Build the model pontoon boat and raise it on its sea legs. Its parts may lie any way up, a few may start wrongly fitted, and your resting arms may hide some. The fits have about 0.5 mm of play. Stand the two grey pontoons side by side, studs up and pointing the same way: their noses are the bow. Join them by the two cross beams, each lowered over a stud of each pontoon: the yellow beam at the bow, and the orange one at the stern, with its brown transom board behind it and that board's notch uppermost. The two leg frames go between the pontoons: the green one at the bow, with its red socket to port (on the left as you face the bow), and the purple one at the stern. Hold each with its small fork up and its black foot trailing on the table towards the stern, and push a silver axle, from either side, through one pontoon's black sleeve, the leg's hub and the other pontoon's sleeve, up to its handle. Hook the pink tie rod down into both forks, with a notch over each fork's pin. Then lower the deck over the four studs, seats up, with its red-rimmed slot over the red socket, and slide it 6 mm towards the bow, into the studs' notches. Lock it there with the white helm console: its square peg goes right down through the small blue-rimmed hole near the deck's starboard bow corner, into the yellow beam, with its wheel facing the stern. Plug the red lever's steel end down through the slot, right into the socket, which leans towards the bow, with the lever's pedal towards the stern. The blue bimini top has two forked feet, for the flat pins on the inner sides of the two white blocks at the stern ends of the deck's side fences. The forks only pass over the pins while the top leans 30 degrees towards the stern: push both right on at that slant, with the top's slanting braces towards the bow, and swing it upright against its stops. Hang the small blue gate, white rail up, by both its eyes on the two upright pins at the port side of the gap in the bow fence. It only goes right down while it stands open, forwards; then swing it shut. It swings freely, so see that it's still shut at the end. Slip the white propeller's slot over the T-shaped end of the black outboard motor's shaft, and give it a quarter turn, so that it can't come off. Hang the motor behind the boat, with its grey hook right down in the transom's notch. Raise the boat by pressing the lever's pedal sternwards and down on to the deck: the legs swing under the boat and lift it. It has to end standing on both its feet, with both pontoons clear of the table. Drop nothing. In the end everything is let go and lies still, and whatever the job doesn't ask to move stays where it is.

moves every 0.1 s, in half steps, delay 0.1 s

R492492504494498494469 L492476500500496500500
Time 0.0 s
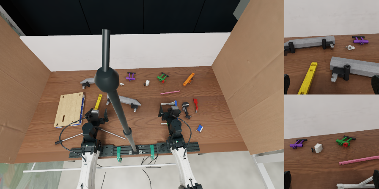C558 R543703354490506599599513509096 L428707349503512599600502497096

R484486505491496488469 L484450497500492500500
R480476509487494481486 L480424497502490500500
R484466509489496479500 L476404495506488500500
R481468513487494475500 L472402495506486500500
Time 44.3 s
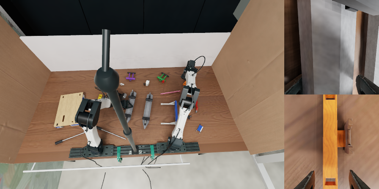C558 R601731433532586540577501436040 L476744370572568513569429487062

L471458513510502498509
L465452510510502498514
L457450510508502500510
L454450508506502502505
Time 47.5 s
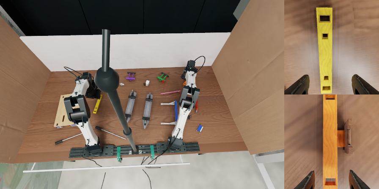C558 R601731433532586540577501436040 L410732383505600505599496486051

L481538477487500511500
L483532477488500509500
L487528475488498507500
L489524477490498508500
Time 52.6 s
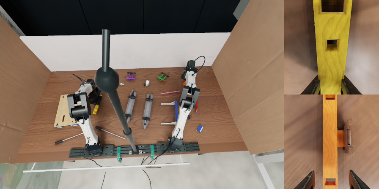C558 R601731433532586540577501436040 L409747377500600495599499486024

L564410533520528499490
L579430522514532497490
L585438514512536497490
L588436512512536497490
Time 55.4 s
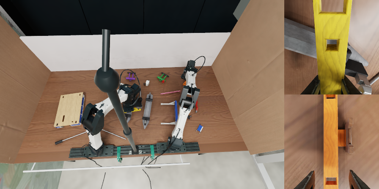C558 R601732433531586540577502436040 L476723351495600497518498402024

L544450458506532492490
L540450462508530490490
L534450464506526490490
L534450462506528490490
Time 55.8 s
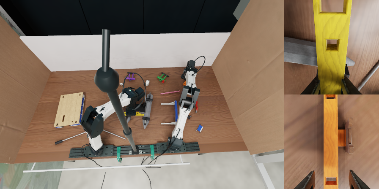C558 R601732433531586540577502436040 L482720343494600497501497400024

L532454467506524490490
L525468479506516490490
L519478485506512490490
L515484487506508492490
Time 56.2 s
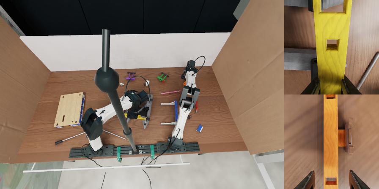C558 R601732433531586540577502436040 L485719338495600498489498401024

L511488486504508492490
L509492486502506494490
L509494486502506494490
L511494486502506494490
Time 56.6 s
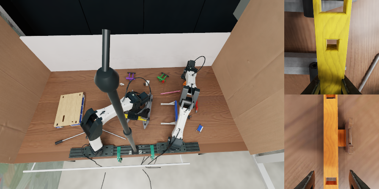C558 R601732433531586540577502436040 L486720337495600499487498401024

L509490486502506494490
L506484490502504494490
L506482492504502494490
L506482494504502494490
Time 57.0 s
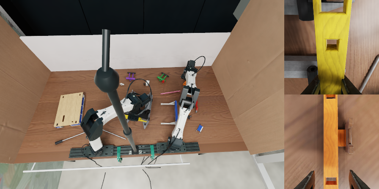C558 R601732433531586540577502436040 L487722336495600499485498401024

L504482494502502494490
L504480494502502494490
L504480494504502494490
L504480494504500494490
L504480494502500494490
L504480494504500494490
L504478496504500492490
L504478496504500494490
L504478496504500494490
L504478496504500494490
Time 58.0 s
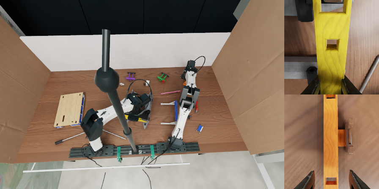C558 R601732433531586540577502436040 L487722336495600499484498401024

L504478496502500494490
L504478496504500494490
L504478496504500494490
L504478496502500494490
L504478496504500494490
L504478496504500494490
L504478496504500494490
L504478496504500494490
L504478496504500494490
L504482496502500494490
L502488498
L502494498
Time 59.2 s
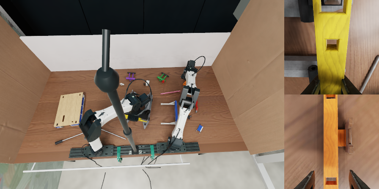C558 R601732433531586540577502436040 L487720336497600501483500401024

L502496498
L502496498
L504512496498498502490
L504528496494496504490
L504532496494496504490
L504534496494496504490
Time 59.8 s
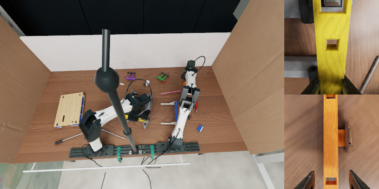C558 R601732433531586540577502436040 L487720336498600501484501401024

L502536494494496506490
L502538494492496508490
L500542494492498508490
L500546496492498506490
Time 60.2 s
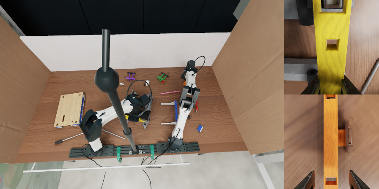C558 R601732433531586540577502436040 L488723336497600500484500401024

L498550494494498506490
L498548494494498504490
L498546494494498504490
L496538494494498506490
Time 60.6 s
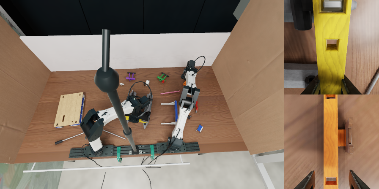C558 R601732433531586540577502436040 L488727336498600501484501401024

L496536494494498506490
L498538494494498506490
L496540494494498506490
L496540494494498504490
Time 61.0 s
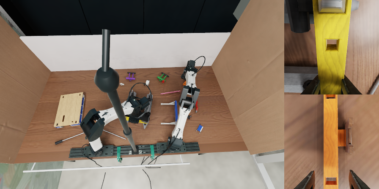C558 R601732433531586540577502436040 L488729336498600501484501401024

L496534494494498504490
L496528494494498506490
L496526494494498506490
L496526494494498506490
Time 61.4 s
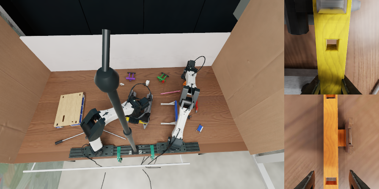C558 R601732433531586540577502436040 L488731336498600501484501401024

L496526494494498506490
L496526494494498506490
L496526494494498506490
L496526494494498506490
L496526494494498506490
R511526513 L496514494496498504490
R521550527 L496504496498500502490
R523554529502498500500 L496500496
R529554531 L496500496498500502518
R534544538506500498500 L498500496498500502518
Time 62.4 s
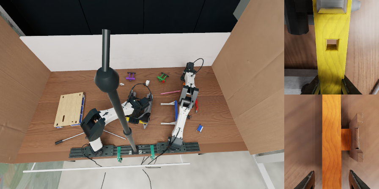C558 R602741435531587538577501436040 L488731336498600501484501401024

R527518531508500498500 L502476500500500500515
R513500519 L506456502502500498500
R508478510506500498500 L514440509504500494500
R507472512508500498500 L519446515506500490500
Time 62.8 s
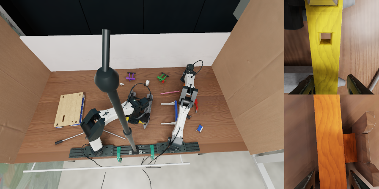C558 R604748437531587537577500436040 L487729335496600500484499401040

R507472512508500498500 L515446513506500492500
R507472512508500498500 L510446506504500492500
R507472512508500498500 L512444509506500492500
R507472512508500498500 L512448509506500492500
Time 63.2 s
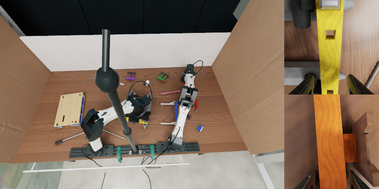C558 R604748437531587537577500436040 L488724335496600500484499401040

R507474512506500498500 L512450509506500490500
R505474512506500498500 L512452509506500490500
R504482506 L506464504504500492500
R502496498 L504474502504500494500
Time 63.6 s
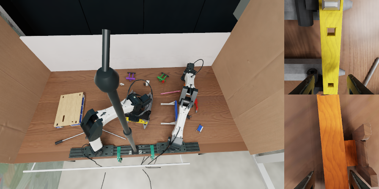C558 R605745439532586540577501436040 L488721335496600500484499401040

R502496498 L502478502504500494500
R502496498 L502478502504500494500
R502496498 L502478502504500494500
R502496498 L502478500
R502496498 L502478500
R502496498 L502480502
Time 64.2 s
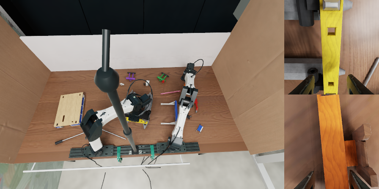C558 R605745439532586540577502436040 L488721335497600500484500401040

R502496498 L502484502
R502496498 L502486502
R502496498 L502484502
R502496498 L502484500
R502496498 L502484502
R502496498 L502486502
R502496498 L502486502
L502484502
R500496500 L502484500
R500496500 L502484502
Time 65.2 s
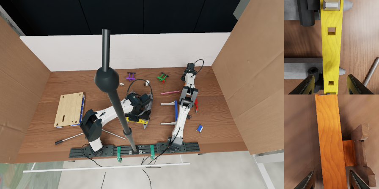C558 R605745439532586540577501436040 L488720335497600501484500401040

R500496502 L502484502
R500496502 L502486502
R500496502 L502484502
R500496502 L502484502
R500496502 L502486502
R500496502 L502484502
R500496502 L502484502
R500496502 L502484502
R500496502 L502486502
R500496502 L502484502
R500496502 L502486502
R500496502 L502488502
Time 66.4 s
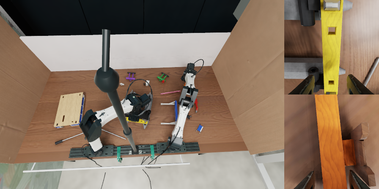C558 R605745439531586539577501436040 L488720335497600501484500401040

R500496502 L502488502
R500496502502500500460 L502488502
R500496502502500500460 L502488502
R500496502502500500478 L502490502
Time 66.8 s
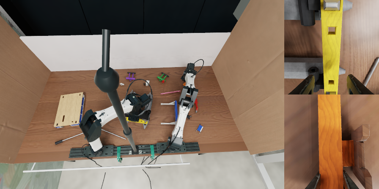C558 R605745439531586540577501436024 L488720335498600501484501401040

R500496502502500500478 L504492502
R500496502502500500478 L504494502
R500496500 L504494502
R502496500 L504494502
L504494502
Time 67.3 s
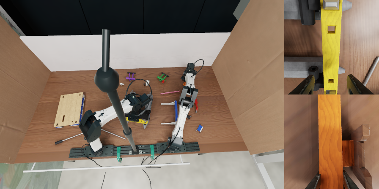C558 R605745439531586540577502436024 L488719335498600501484501401040

L504494502
L504494502
L504496502
hold
hold
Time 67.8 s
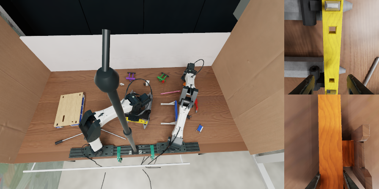C558 R605745439531586540577502436024 L488719335498600502484501401040

R500496498
R500496498
R500496498
R500496498
R500496498
R500496500
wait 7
R500496500
hold
R500496500
hold
R490468500500496498490 L492502500500494502500
R482438499502490498490 L482504497498488504500
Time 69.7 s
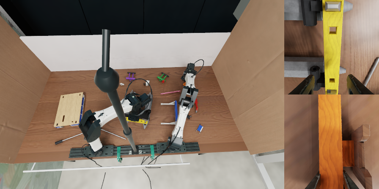C558 R605745439531586540577502436024 L489718336499600502484502401040

R476412505504486498490 L472506497498482504500
R477422513508486498490 L474506497500484504500
R458446506508474498490 L464512494498480508500
R434476491504462498490 L452518494498474510500
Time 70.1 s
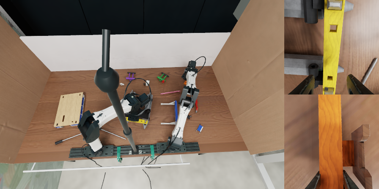C558 R603736437529587541580501440024 L488717335499600502489502401040

R435496485500466500490 L456520496498478510500
R421498484498458500490 L452512496498468508500
R411494482498452500490 L448508495500458508500
R427494486498462500490 L452508496500464508500
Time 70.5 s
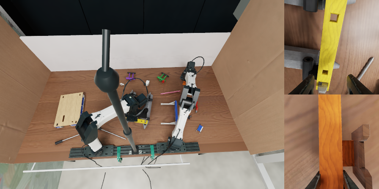C558 R596733433523586545588501453024 L484718334498600501501501400040

R424484488502460500490 L450506496500460508500
R423484482504456500490 L446506495500454508500
R409486472500450500490 L450496498500448504500
R399484473500444500490 L460486502502448498500
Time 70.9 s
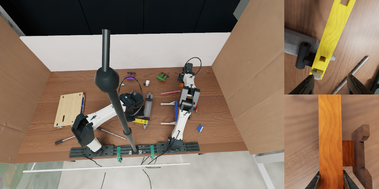C558 R587731428515586548595500470024 L479716334498600501521502402040

R420488488502456500490 L472492503502462500500
R419492486502456502490 L464500498498460502500
R415494478502452502490 L454506494496454504500
R429498483500460502490 L458508494496462504500
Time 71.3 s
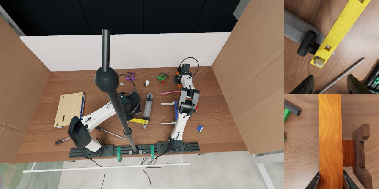C558 R576728424505586550600500491024 L476713335500600503541503409040

R421490484502456502490 L456510492496460504500
R413490478502452502490 L450514492496454506500
R425496478500460502490 L456516492496462506500
R417494476500456502490 L456514492496460506500
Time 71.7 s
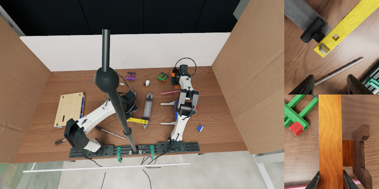C558 R567725420495586551599500510024 L471712334501600504558503419040

R413494472500452502490 L450516490496454506500
R427498476498462502490 L456516492496462506500
R419494476500458502490 L454516492496460506500
R413494470500454502490 L450518492494456506500
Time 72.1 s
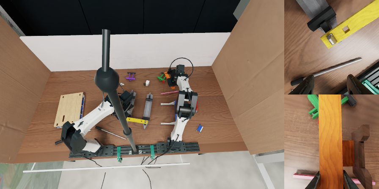C558 R558723417486586549596499528024 L466711334501600504572502431040

R427498474498460502490 L456518490494464506500
R421494474500456504490 L456516490496460506500
R415494470500452504490 L452518490496454506500
R427494476500462504490 L456518490494462506500
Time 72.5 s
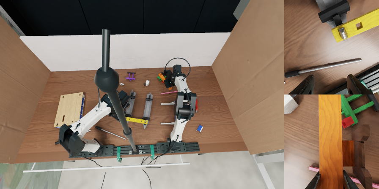C558 R549721413478587545589499546024 L462711334501600504584502446040

R419492472502458504490 L454518490494460506500
R415492468500454504490 L452518490494456506500
R429498473500460504490 L459518488494464506500
R421494472500456504490 L457518488494460506500
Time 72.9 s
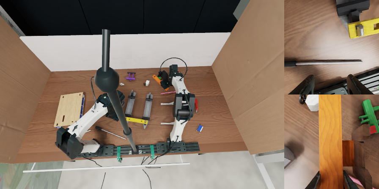C558 R539719408470587539579499562024 L457711334500600504593501464040

R415488470500454504490 L453518488494456506500
R427486478502462504490 L459518488494464506500
R421476484508458506490 L459518488494460506500
R419470480508454506490 L453520486494456506500
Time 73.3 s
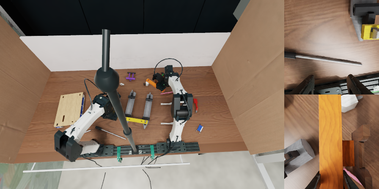C558 R529719402463588530564501577024 L452711333500600504599500484040

R429474485506462506490 L459520486494464506500
R421472484508458506490 L459518486494462506500
R417472478506454506490 L453518486494456506500
R429478485506462506490 L459518486494464506500
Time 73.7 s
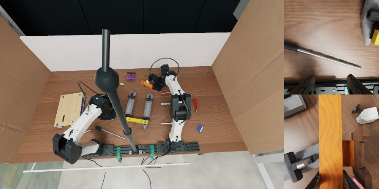C558 R521716399459588523551501586024 L447711333500600504600500501040

R421482484506458506490 L459518486494460504500
R417488476502454506490 L455520486492456504500
R429494483502462506490 L461520484492464506500
R436526489500466506490 L461522484492462506500
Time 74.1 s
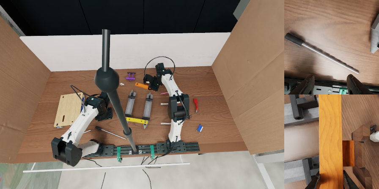C558 R511711395455588518533498594024 L442711333500600505598499521040

R448560489496472506490 L455522484492456504500
R456560492494478504490 L447528483492448504500
R467556488490484504490 L449530484492446502500
R475546489488490503490 L449538482492446502500
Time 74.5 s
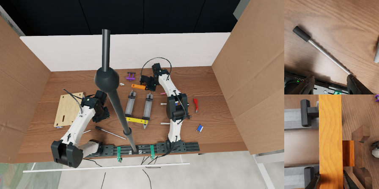C558 R506712394453587516522494597024 L436712332500600504591499542040

R478542491490492504490 L449544484492444502500
R478542491488494503490 L451548486494444502500
R478542491488494503490 L451550484494444502500
R478542491488494503490 L451552482494444502500
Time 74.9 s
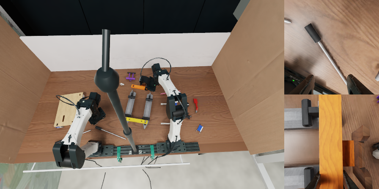C558 R506713394453587515521494598024 L427717331499600504572498569040

R478542491488494503490 L451554482492446502500
R478542491488494503490 L453558480492446500500
R478542491488494503490 L455562480492446500500
R478542491488494503490 L469550478490462500500
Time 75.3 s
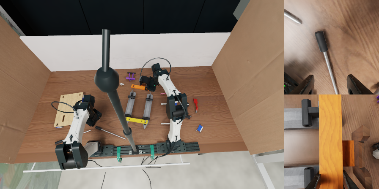C558 R506714394452587515521495598024 L420724331498600505550497587040

R482534491490494504490 L479550479490474500500
R488518493494496504490 L485552483490482500500
R494504498 L487554479488484499500
R496500500 L489552477488486499500
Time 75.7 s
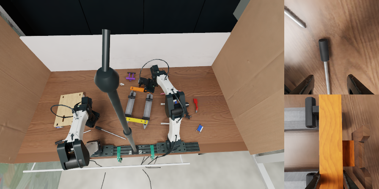C558 R504718393451587510519499598024 L417728331498600505541496591040

L491546478488488499500
L491542478488490499500
L491540480488492499500
L491540480488492499500
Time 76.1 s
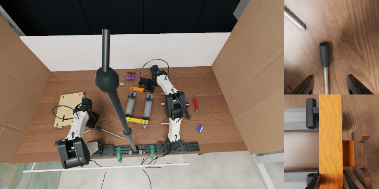C558 R504718393451587510518500598024 L416732331498600505537496593040

L491542478488492499500
L493536478488492499500
L495530476488494499500
L495526478490496500500
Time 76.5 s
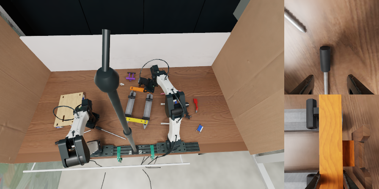C558 R504718393450586509518500598024 L416734331498600505535496594040

L495524478490496500500
L495524480490496500500
L497522480490496500500
L497522480490496500500
L497522480490496500500
L497522480490496500500
L497522480490498500500
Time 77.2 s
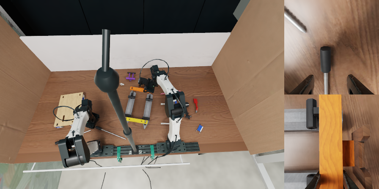C558 R504718393450586509518500598024 L416735330498600504534497594040

L497518484492498500500
L496512490
L498508494
L498508492
